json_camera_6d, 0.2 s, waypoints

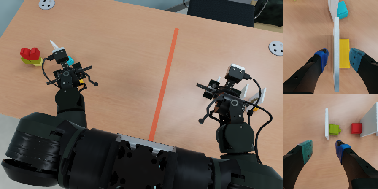R 269 -18 705, 23 -25 94, 91 40 -12, 32. L -285 -88 808, -32 -23 92, 90 -39 22, 30. Camera 797, 0 -39 -92
{"right": {"position": [0.269, -0.018, 0.705], "rotation": [0.342, -0.883, -0.321, 0.910, 0.396, -0.120], "gripper": 0.032}, "left": {"position": [-0.285, -0.088, 0.808], "rotation": [-0.308, -0.892, -0.330, 0.895, -0.389, 0.217], "gripper": 0.030}}

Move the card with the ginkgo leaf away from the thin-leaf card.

{"right": {"position": [0.269, -0.018, 0.705], "rotation": [0.342, -0.883, -0.321, 0.910, 0.396, -0.120], "gripper": 0.034}, "left": {"position": [-0.287, -0.087, 0.808], "rotation": [-0.299, -0.897, -0.325, 0.898, -0.380, 0.221], "gripper": 0.034}}
